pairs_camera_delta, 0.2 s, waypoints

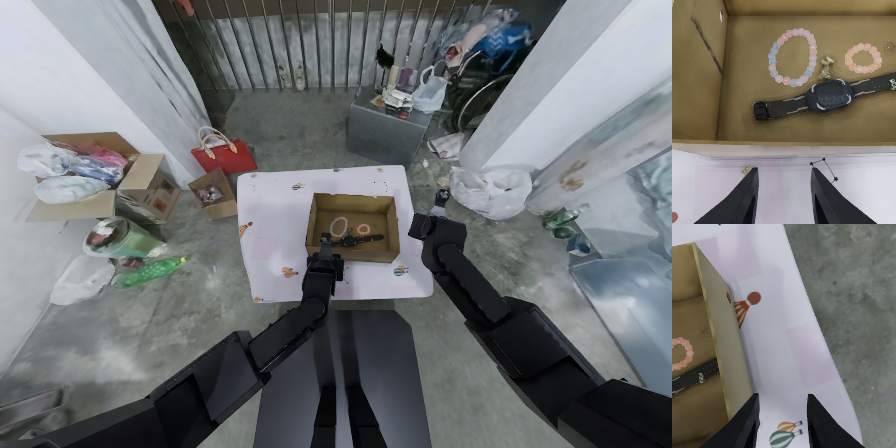R 263 13 576, 16 -2 99, 95 28 -15, 29. L -22 103 602, 10 -24 97, 99 8 -8, 32. Base. Camera 688, 0 -50 -87

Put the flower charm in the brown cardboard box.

R: position x=+0 y=+0 z=+0 grip=+1 | L: position x=-11 y=+12 z=+23 rotation rx=+1.9 ry=-0.3 rz=-0.5 grip=+1 | base forward=+0 left=+0 turn_left=+0.0
